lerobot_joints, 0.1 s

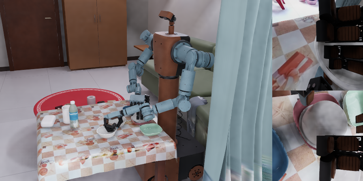R joints 130 -93 -14 53 -111 -27 -18, 255 87 61, -13 1 -99, -74 -66 9, 117, tips -76 -51 121, -112 -183 109, -88 -196 104, -14 -81 61, 5 -92 53. L joints -100 -86 -69 63 -57 1 -99, 511 207 27, -7 48 -87, 100 -1 -9, 3, tips -72 86 97, -67 102 101, -39 93 84, -12 82 61, 8 92 54. Camera 905 1736 894, -32 -88 -34, -94 34 0
{"right_j1.pos": 129.8, "right_j2.pos": -93.2, "right_j3.pos": -13.5, "right_j4.pos": 52.9, "right_j5.pos": -111.3, "right_j6.pos": -27.4, "right_j7.pos": -17.9, "right_grip.pos": 81, "right_thumb_x.pos": -75.6, "right_thumb_y.pos": -50.8, "right_thumb_z.pos": 121.0, "right_index_x.pos": -111.6, "right_index_y.pos": -182.7, "right_index_z.pos": 108.8, "right_middle_x.pos": -87.5, "right_middle_y.pos": -196.0, "right_middle_z.pos": 104.2, "right_ring_x.pos": -14.1, "right_ring_y.pos": -81.4, "right_ring_z.pos": 61.2, "right_little_x.pos": 5.4, "right_little_y.pos": -92.2, "right_little_z.pos": 52.9, "left_j1.pos": -99.9, "left_j2.pos": -85.9, "left_j3.pos": -68.6, "left_j4.pos": 63.1, "left_j5.pos": -56.7, "left_j6.pos": 0.8, "left_j7.pos": -98.7, "left_grip.pos": 2, "left_thumb_x.pos": -71.7, "left_thumb_y.pos": 85.6, "left_thumb_z.pos": 96.6, "left_index_x.pos": -67.1, "left_index_y.pos": 102.0, "left_index_z.pos": 100.5, "left_middle_x.pos": -38.8, "left_middle_y.pos": 92.9, "left_middle_z.pos": 83.6, "left_ring_x.pos": -12.1, "left_ring_y.pos": 82.5, "left_ring_z.pos": 61.4, "left_little_x.pos": 8.4, "left_little_y.pos": 92.0, "left_little_z.pos": 54.3}

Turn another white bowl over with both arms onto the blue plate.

{"right_j1.pos": 128.5, "right_j2.pos": -91.1, "right_j3.pos": -7.8, "right_j4.pos": 61.1, "right_j5.pos": -109.2, "right_j6.pos": -22.4, "right_j7.pos": -32.7, "right_grip.pos": 83, "right_thumb_x.pos": -75.3, "right_thumb_y.pos": -51.0, "right_thumb_z.pos": 120.9, "right_index_x.pos": -111.5, "right_index_y.pos": -182.6, "right_index_z.pos": 108.8, "right_middle_x.pos": -87.5, "right_middle_y.pos": -195.9, "right_middle_z.pos": 104.2, "right_ring_x.pos": -14.1, "right_ring_y.pos": -81.2, "right_ring_z.pos": 60.7, "right_little_x.pos": 5.3, "right_little_y.pos": -92.2, "right_little_z.pos": 52.8, "left_j1.pos": -93.9, "left_j2.pos": -92.4, "left_j3.pos": -81.3, "left_j4.pos": 72.9, "left_j5.pos": -52.5, "left_j6.pos": -9.9, "left_j7.pos": -91.7, "left_grip.pos": 0, "left_thumb_x.pos": -71.9, "left_thumb_y.pos": 85.5, "left_thumb_z.pos": 96.7, "left_index_x.pos": -67.4, "left_index_y.pos": 102.7, "left_index_z.pos": 101.0, "left_middle_x.pos": -38.8, "left_middle_y.pos": 93.1, "left_middle_z.pos": 83.8, "left_ring_x.pos": -12.0, "left_ring_y.pos": 82.4, "left_ring_z.pos": 61.1, "left_little_x.pos": 8.3, "left_little_y.pos": 91.8, "left_little_z.pos": 53.9}
